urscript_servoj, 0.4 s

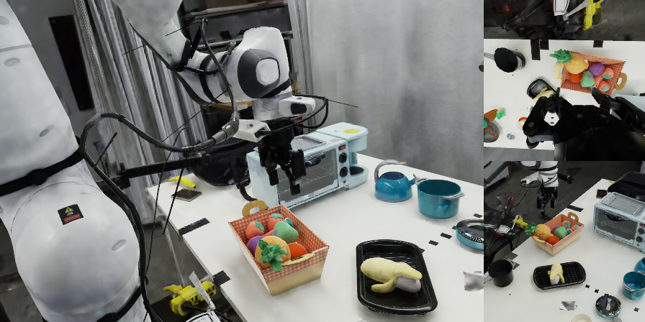R joints 8 -8 15 -142 0 133 24, 417 174 259, -3 -3 -100, 1 100 -3, 80. Camera 39 -414 589, 41 85 -33, 86 -48 -18
servoj([0.1420, -0.1350, 0.2573, -2.4761, 0.0016, 2.3282, 0.4133])
rq_move(24)

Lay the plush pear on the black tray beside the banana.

servoj([0.2014, 0.1518, 0.3095, -2.3953, -0.1204, 2.5582, 0.6694])
